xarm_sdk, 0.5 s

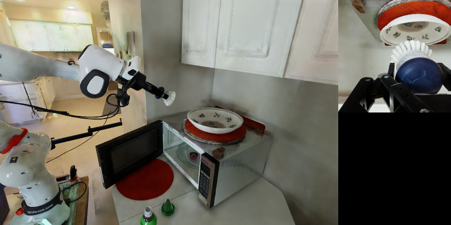R 533 -2 583, 84 4 -54, -4 100 0, 59. Camera 287 -660 777, 36 86 -37, 92 -39 0
arm.set_servo_cartesian([533.5, -1.9, 582.9, 180.0, 57.2, -177.5])
arm.set_gripper_position(604)

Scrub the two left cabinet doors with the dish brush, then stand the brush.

arm.set_servo_cartesian([547.6, 34.0, 726.3, 177.2, 76.3, -179.1])
arm.set_gripper_position(199)
